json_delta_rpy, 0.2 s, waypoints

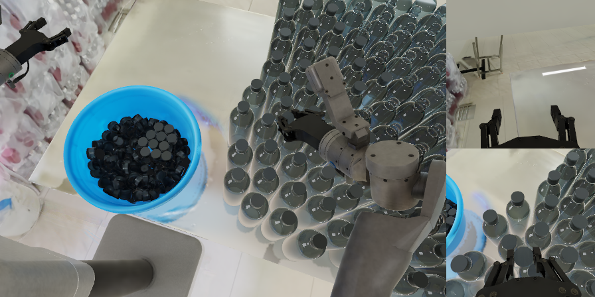R 468 -407 269, 55 52 -65, 68 -73 0, 27. L 574 222 231, 97 -15 -21, -15 -99 0, 72. Camera 169 -362 799, 34 12 -93, 29 -96 -1

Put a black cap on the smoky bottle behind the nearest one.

{"right": {"position": {"x": 11.0, "y": -35.5, "z": 1.5}, "rotation": {"roll": 0.4, "pitch": -0.6, "yaw": -7.0}, "grip": 0.20}}
